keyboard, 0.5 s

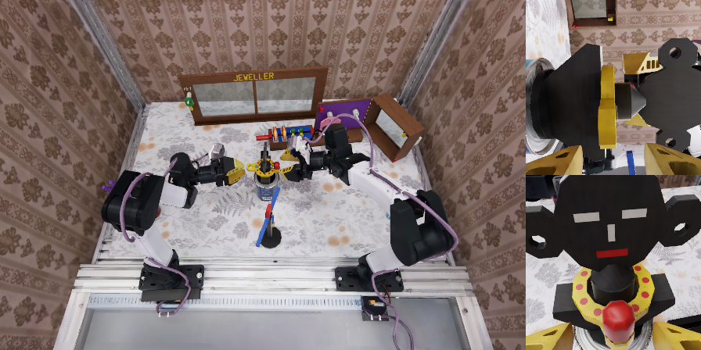R 32 749 473, -92 37 15, 16 0 99, 43. L -101 776 477, 99 -1 16, -1 -100 0, 33. Camera 947, -3 86 50, 100 4 0

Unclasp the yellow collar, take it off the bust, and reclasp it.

R> a6 f2 w2 L> d6 w2 x1
